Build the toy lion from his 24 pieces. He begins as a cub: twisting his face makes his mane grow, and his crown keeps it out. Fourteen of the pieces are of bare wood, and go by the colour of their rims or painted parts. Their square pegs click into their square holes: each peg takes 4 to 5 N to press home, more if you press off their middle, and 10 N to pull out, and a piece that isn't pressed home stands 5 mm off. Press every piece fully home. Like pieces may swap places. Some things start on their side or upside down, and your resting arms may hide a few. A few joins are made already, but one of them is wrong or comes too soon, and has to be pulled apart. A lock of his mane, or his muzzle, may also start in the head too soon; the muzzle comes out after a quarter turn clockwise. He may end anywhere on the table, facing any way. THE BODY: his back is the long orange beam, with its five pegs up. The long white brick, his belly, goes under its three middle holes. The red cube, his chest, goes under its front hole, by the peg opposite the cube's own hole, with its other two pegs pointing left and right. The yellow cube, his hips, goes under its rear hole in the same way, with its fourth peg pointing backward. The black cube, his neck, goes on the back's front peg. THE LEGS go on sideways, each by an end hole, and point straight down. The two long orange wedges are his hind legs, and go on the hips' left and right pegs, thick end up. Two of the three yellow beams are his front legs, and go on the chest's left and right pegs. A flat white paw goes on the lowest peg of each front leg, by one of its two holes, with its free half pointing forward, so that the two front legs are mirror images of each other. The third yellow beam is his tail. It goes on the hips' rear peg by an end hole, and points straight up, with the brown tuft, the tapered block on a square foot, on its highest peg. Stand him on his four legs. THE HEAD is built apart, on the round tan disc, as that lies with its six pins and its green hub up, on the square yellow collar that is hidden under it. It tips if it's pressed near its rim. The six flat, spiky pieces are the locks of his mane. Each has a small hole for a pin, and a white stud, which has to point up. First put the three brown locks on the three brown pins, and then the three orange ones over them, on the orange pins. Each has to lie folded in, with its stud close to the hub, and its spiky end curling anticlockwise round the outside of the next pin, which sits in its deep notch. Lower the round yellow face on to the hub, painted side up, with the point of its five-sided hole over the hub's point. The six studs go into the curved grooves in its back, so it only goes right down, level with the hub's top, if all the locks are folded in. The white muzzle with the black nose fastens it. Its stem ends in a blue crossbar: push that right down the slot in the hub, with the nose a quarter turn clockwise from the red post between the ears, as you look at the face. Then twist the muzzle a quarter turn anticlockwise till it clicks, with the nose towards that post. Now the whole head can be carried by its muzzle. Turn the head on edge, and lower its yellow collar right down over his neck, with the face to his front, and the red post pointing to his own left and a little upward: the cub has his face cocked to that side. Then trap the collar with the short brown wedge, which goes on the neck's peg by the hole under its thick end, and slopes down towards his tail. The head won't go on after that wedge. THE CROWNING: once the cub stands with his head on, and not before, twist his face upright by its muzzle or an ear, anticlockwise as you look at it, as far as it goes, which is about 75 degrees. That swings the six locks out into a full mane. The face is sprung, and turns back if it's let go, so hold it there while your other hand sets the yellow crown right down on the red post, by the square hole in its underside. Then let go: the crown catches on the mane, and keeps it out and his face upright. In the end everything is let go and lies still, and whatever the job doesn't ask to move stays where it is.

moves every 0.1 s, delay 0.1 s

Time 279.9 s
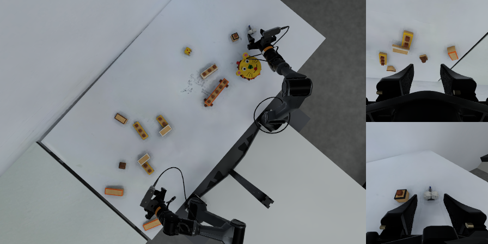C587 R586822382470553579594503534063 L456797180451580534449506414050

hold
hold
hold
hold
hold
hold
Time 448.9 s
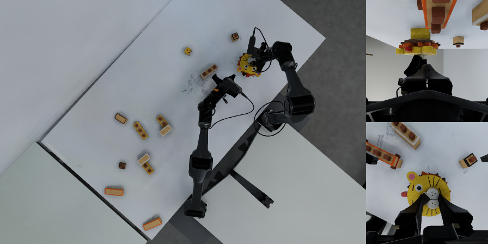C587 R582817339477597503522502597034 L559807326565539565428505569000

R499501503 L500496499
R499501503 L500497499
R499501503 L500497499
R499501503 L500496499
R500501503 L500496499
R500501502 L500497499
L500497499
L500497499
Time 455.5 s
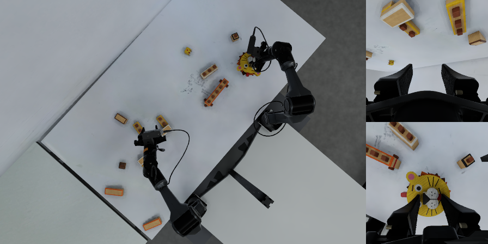C587 R582817340477597505523501597050 L455805259493565576402509484054

L489508471496493500500
L491509467496492501500
L490511460495491500500
L492509471496493500500
L493509470497493500500
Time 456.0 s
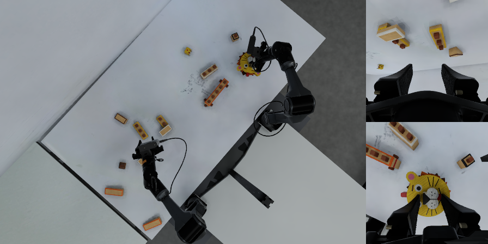C587 R582817340477597505523501597050 L450808244485568572404508472054

L495510466496492500500
L495512459496490500500
L496509471497493500500
L497510470496492500500
L499512466496491500500
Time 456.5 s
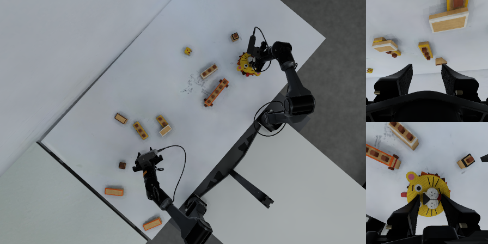C587 R582817340477597505523501597050 L449811230477570568408508461054

L500514459495490499500
L500511470496493499500
L502512471496493499500
L504514471497492499500
L505515469496492499500
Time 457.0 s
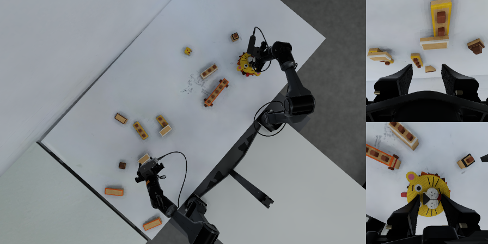C587 R582817340477597505523501597050 L450814217470573562414507450054

L503513473497493499500
L501508483498496499500
L501509487498497500500
L502510490498497500500
L502511490498497499500
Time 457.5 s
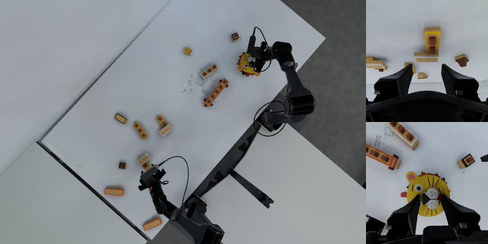C587 R582817340477597505523501597050 L451818208466575557418507443054

L501509491498497499500
L501508492
L501508493499498500500
L501508493499497500500
L500508493
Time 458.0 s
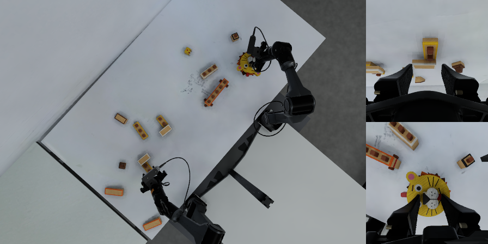C587 R582817340477597505523501597050 L452821204465576555420507440054

L500505495
L499503497
L500502499
L500502499
L500502499
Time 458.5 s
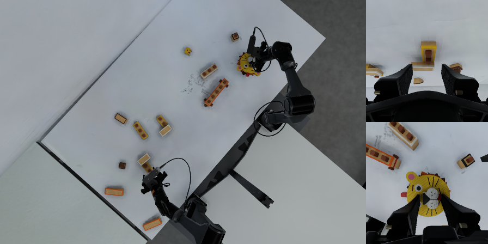C587 R582817340477597505523501597050 L452822203464576554421506438054

L500502499
L500503499
L500503499
L500503500
L500502499
L500502499
L500502499
L500503500
L500503500
L500502499
L500502499
L500502500
L500503500
L500502500
L500502499
L500502499
L500503500
L500502500
L500502500
L500502500
L500505501
L499508502
L499511502
L499513503
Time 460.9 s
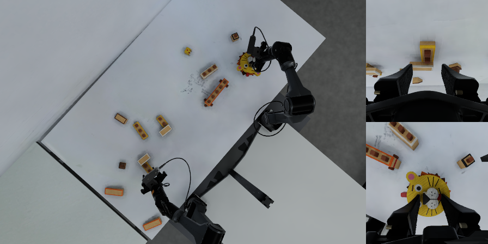C587 R582817340477597505523501597050 L452823203462575554422506438054

L500513504
L500511504
L501511504
L501512504
L501513504
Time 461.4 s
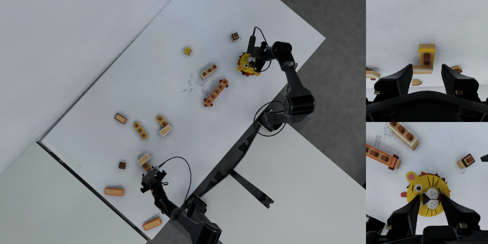C587 R582817340477597505523501597050 L451826204462575554422505437054

L500513504
L500513504
L501512503
L502512504499502498500
L502512504499502498500
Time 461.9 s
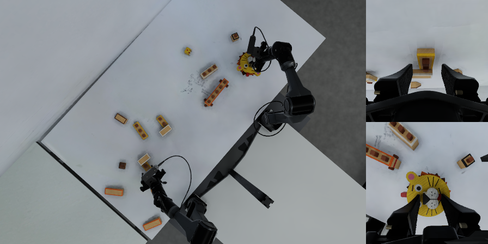C587 R582817340477597505523501597050 L449829204461575553422505437054

L502511504
L502511504
L502512504
L502511504
L501510505499502497500
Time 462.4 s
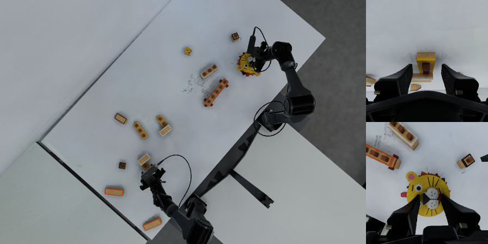C587 R582817340477597505523501597050 L449832205462575553422505437054

L501509506499502496500
L501507505500502497500
L501504505500502498500
L501502505
L501502505
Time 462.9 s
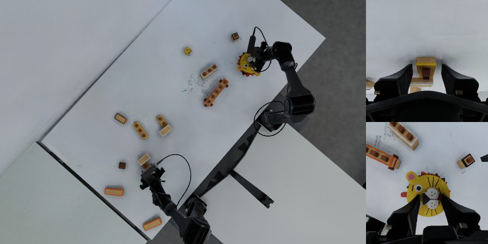C587 R582817340477597505523501597050 L449834205463577553423506437054

L502502505
L502502505
L502502505
L502502505
L502502505
L502502505
L502502505
L501501504
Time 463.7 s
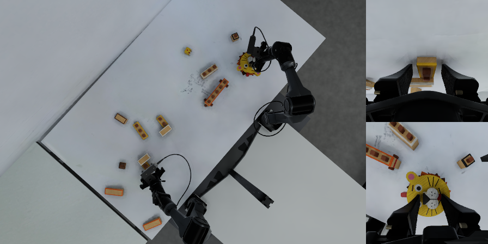C587 R582817340477597505523501597050 L449834206464577553422506437054

L500500503
L501500503
L501500502
L501501502
L501501502
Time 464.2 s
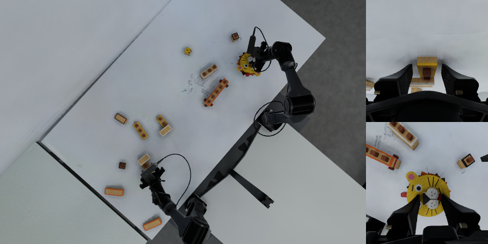C587 R582817340477597505523501597050 L449834206464577553422506438054

L501500502
L501500502
L501500502
L501500502
L501500502
L501500502
L501500502
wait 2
L500500501500501500460
L500500500500501500460
L500500500500500500460
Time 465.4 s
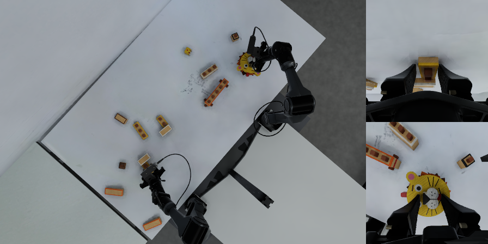C587 R582817340477597505523501597050 L449834207465577553421507439036

L500500500500500500469
L499500500500499500469
L499500499500499500469
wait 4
R501485499501501500500 L500492500
R501469498502502500500 L500485501501500500490
R495456496504506501529 L502477505501502500490
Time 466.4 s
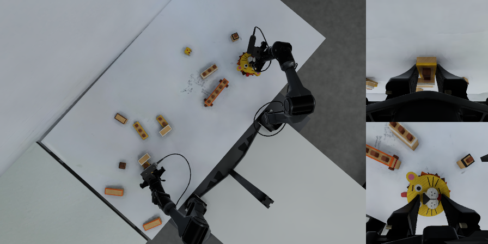C587 R581815340477597505524501597050 L449834207466577554422508439031

R489451493506510502529 L503473510501504501490
R484463489503513503516 L509472519501508500490
R482475487500515504500 L514472527501511500490
R485486489498512503500 L514477525501510500490
R485493488495512503500 L516479526500511500490
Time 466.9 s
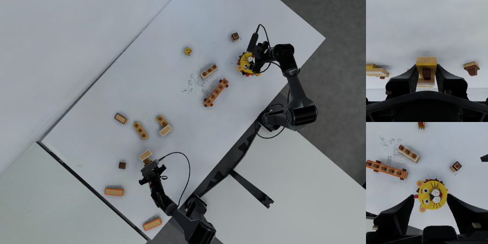C587 R575801337475596511538500592078 L452824214472577557416509447031

R484497486493512502500 L518479528499512501490
R485499486493512502500 L518479527499511501490
R485500485492513502500 L520484528499511502490
R485501484492513502500 L523489530499512502490
R486502484492512501500 L522492530500512502490
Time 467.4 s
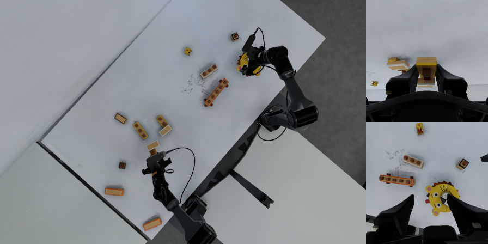C587 R568800332473596505553510584078 L460818226483578560408509462031

R486502483492512501500 L525495530500513501490
R486502483492512501500 L527497530500513501490
R487502482491512500500 L528498530501513501490
R488502482491512500500 L530498529501513502490
R488502481491513500500 L532498528501513502490
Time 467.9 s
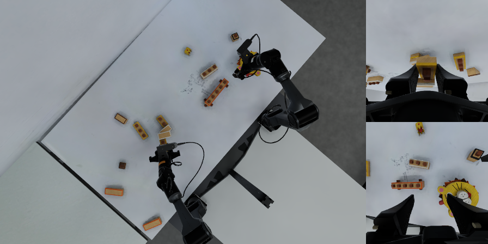C587 R561801326472596498566521572078 L473817239495579562402509481031

R488502481491513499500 L531497528501512502490
R489502481491512499500 L531497527502512502490
R489502481492512499500 L533497526502511502490
R490502480492512499500 L533497525503511502490
R490503480491513499500 L535496523503511502490
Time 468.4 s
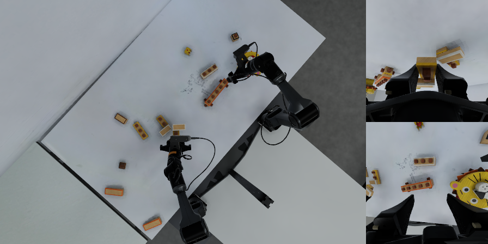C587 R555802318472596491578528556078 L488818250508579561400509501031

R489502480492513499500 L535496521503511502490
R489502480492513499500 L536496521503511502490
R489504480492513498500 L537499519503511502490
R490505481492513498500 L538501518503511502490
R490507481492513498500 L538502516504511501490
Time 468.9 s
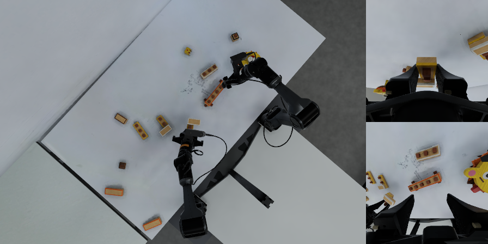C587 R550804310473595484587531538078 L505818258518579559402508519031

R490508481492513497500 L537505515504510501490
R490509480492513497500 L537508514504510501490
R491509481492513497500 L537510513504510501490
R491510479491514496500 L536513510504509501490
R491511477491515496500 L535516508503509501490
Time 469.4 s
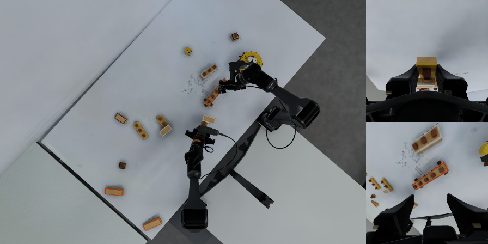C587 R547806302474594478593530519078 L522824262528578555407508535031

R492510480492513496500 L529514506503507501490
R493511477491515495500 L522516504502505501490
R493512473490516494500 L517517503502503501490
R493513469490518492500 L509518502
R494514468490519491500 L503518501
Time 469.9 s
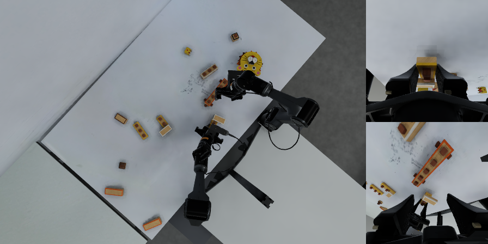C587 R544811293477593472597524497078 L534831264534578553411508545031

R496514468490520491500 L498512501
R498514469491520491500 L497506500
R499510479494514493500 L497502500
R499509481494512494500 L497501499
R500509482495511494500 L497501499
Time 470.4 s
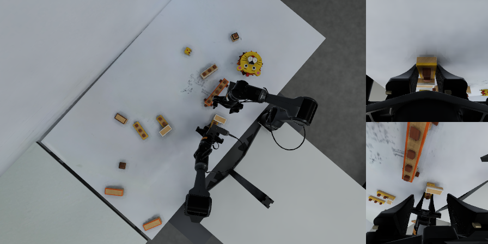C587 R543815281480592467595510472078 L535834264534577554411507546031

R500509481495511494500 L497501499
R501507486496509495500 L498501499
R500508490497507496500 L498501499
R500509492498505497500 L497501499
R500510492498504498500 L498501499
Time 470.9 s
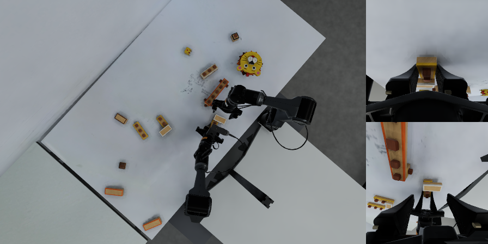C587 R544818276482592465592503461078 L535834264534577554411507546031

R501509492499504498500 L498501499
R501509492499504498500 L497501499
R500509493498504497500 L497501499
R500508495499503498500 L498501499
R501505496 L498501499
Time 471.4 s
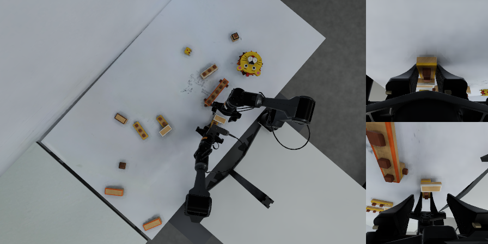C587 R544821273483592464590500457078 L535834264534577554411507546031

R501503498 L498501499
R501503499 L498501499
R500502499 L497501499
R501502499 L497501499
R501502499 L498501499
R501502499 L498501499
R501502499 L497501499
R501502499 L497501499
L498501499
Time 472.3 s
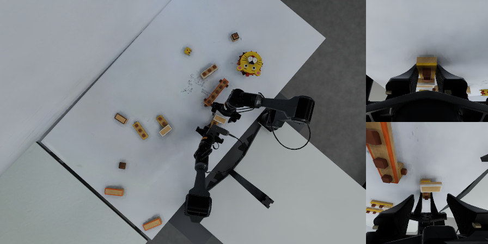C587 R544821273483592464590499456078 L535834264534577554411507545031

L498501499
L497501499
L497501499
L498501499
L498501499
L497501499
L498501499
L498501499
L497501499
L497501499
L498501499
L498501499
L497501499
L497501499
L498501499
R500512497 L499502499
R500523494 L500504499500500500490
R499523495 L499511494497501501490
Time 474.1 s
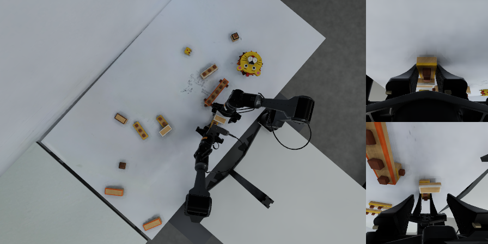C587 R544824272484592464589499455078 L535834264534577554411507545031

R498517497 L498518490495502502490
R497511498 L496524486493501502490
R498510498 L496530481491501503490
R499507498 L496529482491501503490
R499504499 L495534478490501503490
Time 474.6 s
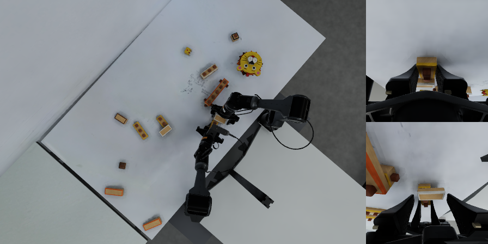C587 R543830271483592465589499454078 L535835265534577554412507546031

L495539475488502503490
L495541473488503504490
L495538475488502503490
L495538474488502503490
L495541472487502503490
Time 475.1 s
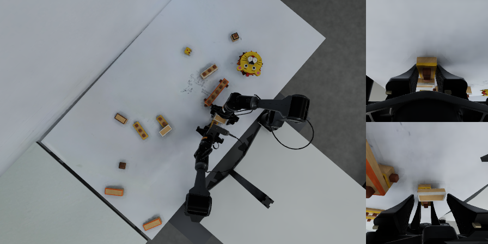C587 R543831270483592465589499454078 L535835265534577554412507546031

L495543470487503504490
L495545469486503504490
L494547467485503504490
L494548466485503504490
L494548466485503504490
L495548466485503504490
L495548466485503504490
L494547467485503504490
L494547467485503504490
L495548467485503504490
L495548466485503504490
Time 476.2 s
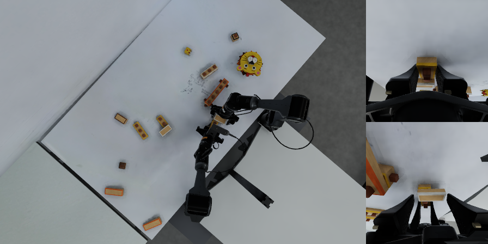C587 R543831270483592465589499455078 L535835265534577554412507546031

L494548466485503504490
R501501501 L494548467485503504490
R501502501 L494547467485503504490
R501503501 L495547466485503504490
R502504501 L495548466485503504490
R502503501 L494547467485503504490
R502502500 L494547466485503504490
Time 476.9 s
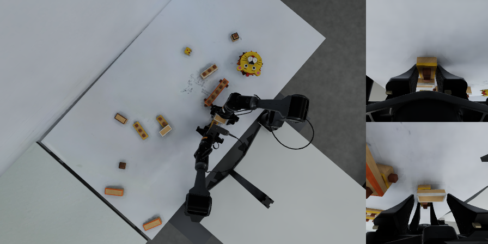C587 R543831270483592464590500456078 L535835265534577554412507546031

R501501500499500499460 L494548466485503504490
R501501500499500499460 L495548466485503504490
R501500501499500499460 L495548466485503504490
R501500501500501500460 L494547467485503504490
R501500501500501500460 L494547466485503504490
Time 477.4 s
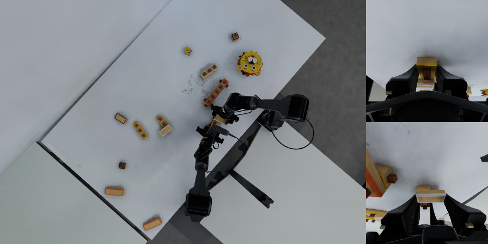C587 R544832270483592464590499456063 L535835265534577554412507546031

R501500501500501499460 L495548466485503504490
L495548466485503504490
L494547467485503504490
L494548466485503504490
L495548466485503504490
L495547466485503504490
L495547466485503504490
L495548466485503504490
L494548466485503504490
R496496501500501502490 L494547466485503504490
R493492501500501504490 L494547467485503504490
R492491500500501504490 L495548466485503504490
R491490500500500505490 L495547466485503504490
R489488500500501506490 L494547467485503504490
R488486500500501507490 L494548467485503504490
R487485500500501507490 L494547466485503504490
R486483500500501508490 L495547466485503504490
R484481500500501509490 L495547466485503504490
R483480500500501509490 L494548467485503504490
R483480500500501509490 L494547467485503504490
R483480500500501509490 L494547466485503504490
R483480500500501509490 L495548466485503504490
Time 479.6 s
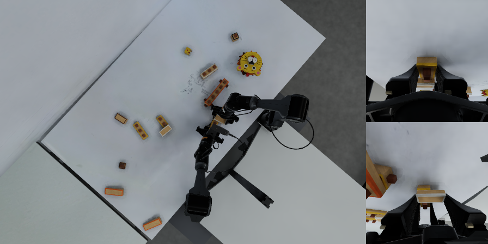C587 R544832270483592464589499455063 L535835265534577554412507546031

R483480500500501510490 L495548466485503504490
R483480500500501510490 L494547466485503504490
R483480500500501510490 L494547467485503504490
R483480500500501510490 L494548466485502504490
R483480500500501510490 L495547466485502503490
R484482500500501509490 L494548466485503504490
R485489500501500507490 L494548466485503504490
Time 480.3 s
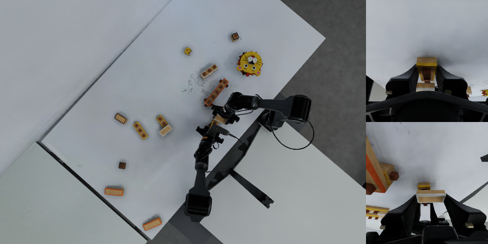C587 R542828270480591463589501454063 L535835265534577554412507546031

R492496500501499504490 L494547466485503504490
L495547466485503504490
L495547466485503504490
L494548466485503504490
L494548466485503504490
R501502500 L494547466485503504490
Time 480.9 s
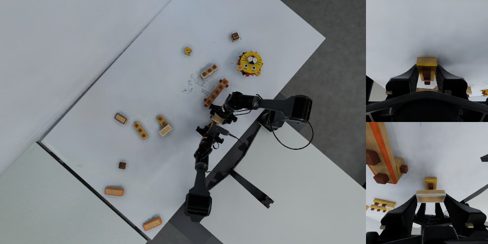C587 R539826270475590464588506453063 L535835265534577554412507546031

R501502500 L495547466485503504490
L495548466485503504490
R501502499 L494547466485503504490
R501502499 L494547466485503504490
R502502499 L494548466485503504490
R502502500 L495547466485503504490
R502502500 L495547466485503504490
R502502500 L494548466485503504490
R502502500 L494547466485503504490
R502502499 L495539473488502503490
R502502500 L495531479491501503490
R502502500 L496522486494500502490
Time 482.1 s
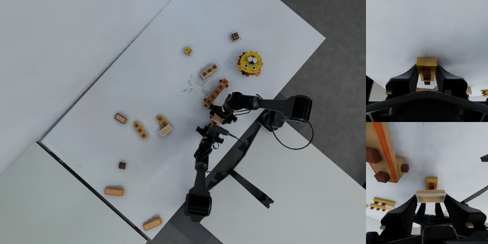C587 R539826270474590464589507454063 L535835265534577554412507546031

R502502500 L498512493497500501490
R502502499 L498507496498500501490
R502501500 L498505497499499501490
L498501499500498500490
L498498502501498500490
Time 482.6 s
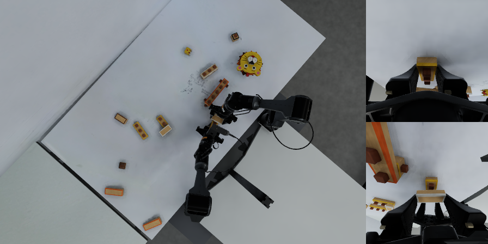C587 R539826270475590464589507454063 L535835265534577554412507546031

L498499501501498500524
L498499501501499501524
L498499500500499501520
L497499500
L498499500
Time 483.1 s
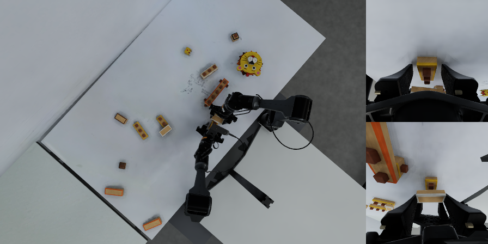C587 R539826270475590464589507454063 L535835265535577554411508545053

L498499501
L498498502
L496487496
L493477491
L491460488502497499500
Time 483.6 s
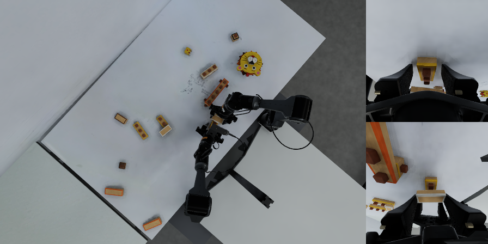C587 R539826270475590464589507454063 L535833264534577554411508545054

L489451486502495497500
L485445484502490495500
L481442482502487494500
L475442481503483495500
L470442480504481497500
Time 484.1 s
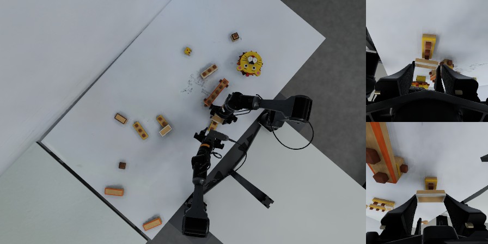C587 R539826270475590464589507454063 L530811256533574559407513535054

L465446479505479498500
L462449479505477498500
L461453479506476498500
L460455479507476499500
L460459480509476499500
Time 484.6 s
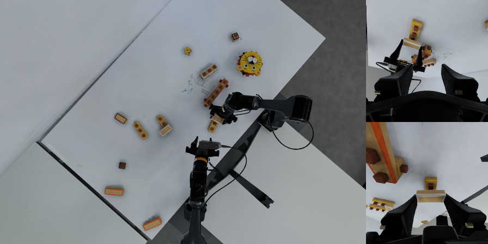C587 R539826270475590464589507454063 L518793248517570569401514510054

L460460480510477499500
L460467480509478499500
L459473481508479500500
L469481486506485500500
L469491486502487501500
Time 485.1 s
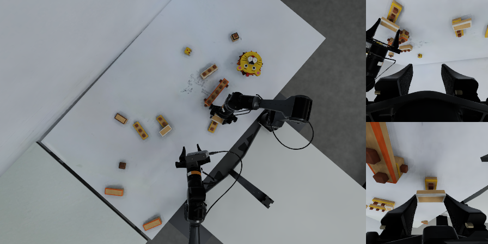C587 R539826270475590464589507454063 L502781238495564577403515481054

L465500484499488502500
L463504483498488502500
L463507481497488502500
L465510479496489501500
L465512477495488501500
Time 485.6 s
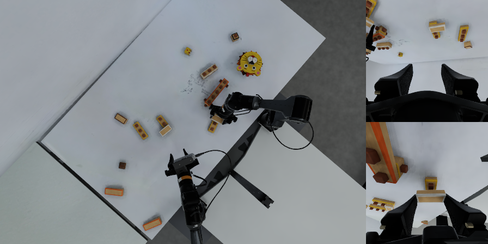C587 R539826270475590464589507454063 L487781231480566572408512463054

L466512474495489501500
L468512472495488501500
L468512471495488500500
L480508481497492500500
L481507479498492500500
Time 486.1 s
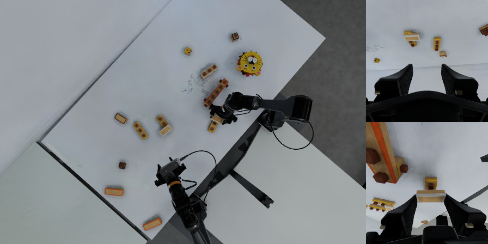C587 R539826270475590464589507454063 L473787219468572561416508447054

L480508474498491500500
L475510468497489499500
L484507478498493499500
L486507476498492499500
L485508471498490499500
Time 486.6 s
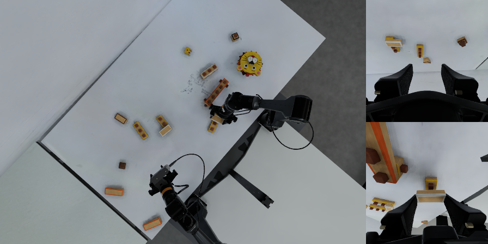C587 R539826270475590464589507454063 L465790208462576553423506436054

L481510464497487499500
L488507475498492499500
L490506475499492499500
L491506474500491500500
L491507472500490500500
